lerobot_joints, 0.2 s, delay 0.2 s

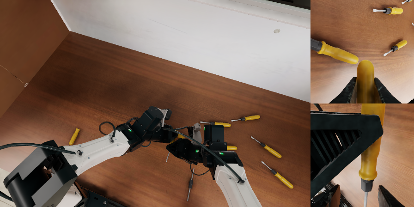R joints 19 100 58 -31 -44 24, 289 -19 103, -2 73 -68, 4 -68 -73, 40. L joints -27 100 50 4 23 -46, 350 -5 88, 38 -64 -66, 1 -71 70, 17. Camera 164 3 771, 38 15 -91, 36 -93 0
{"right_j1.pos": 18.9, "right_j2.pos": 99.8, "right_j3.pos": 58.3, "right_j4.pos": -30.8, "right_j5.pos": -44.1, "right_j6.pos": 24.0, "right_grip.pos": 43, "left_j1.pos": -26.7, "left_j2.pos": 100.1, "left_j3.pos": 49.6, "left_j4.pos": 4.0, "left_j5.pos": 23.2, "left_j6.pos": -46.2, "left_grip.pos": 18}

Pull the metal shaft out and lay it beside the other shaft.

{"right_j1.pos": 19.5, "right_j2.pos": 102.1, "right_j3.pos": 58.7, "right_j4.pos": -30.5, "right_j5.pos": -43.5, "right_j6.pos": 25.4, "right_grip.pos": 42, "left_j1.pos": -26.7, "left_j2.pos": 100.3, "left_j3.pos": 49.6, "left_j4.pos": 3.8, "left_j5.pos": 23.4, "left_j6.pos": -46.1, "left_grip.pos": 0}
